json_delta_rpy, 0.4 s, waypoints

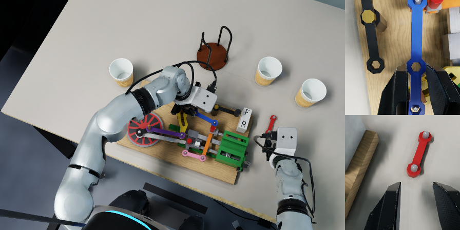R 399 -210 49, 69 28 -67, 38 -92 1, 28. L 366 27 91, 1 -39 -92, -100 1 -1, 17. Camera 61 -52 944, 30 14 -94, 43 -90 0

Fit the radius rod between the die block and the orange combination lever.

{"right": {"position": {"x": 0.0, "y": -0.1, "z": -0.1}, "rotation": {"roll": -0.1, "pitch": 0.0, "yaw": 0.1}, "grip": 0.34}, "left": {"position": {"x": -1.4, "y": -1.0, "z": -10.9}, "rotation": {"roll": -7.4, "pitch": 0.4, "yaw": 0.0}, "grip": 0.00}}
